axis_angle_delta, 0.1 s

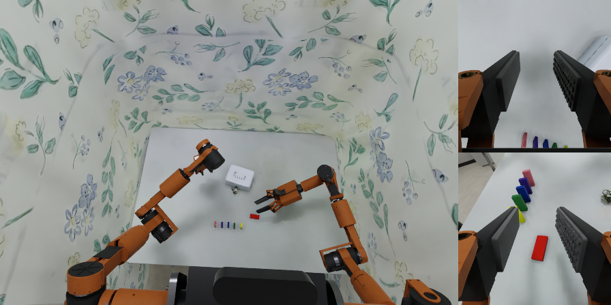R 396 -55 92, -29 81 -51, 94 15 -30, 36. L 533 184 133, 12 5 -99, 36 -93 0, 34. Camera 38 51 1327, 45 3 -89, 6 -100 0

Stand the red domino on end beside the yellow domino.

right position: 0.3 -0.2 -0.4; rotation: 0.87 -0.42 -0.24 18.3; gripper: 3.8
left position: 0.0 0.0 0.0; gripper: 3.5
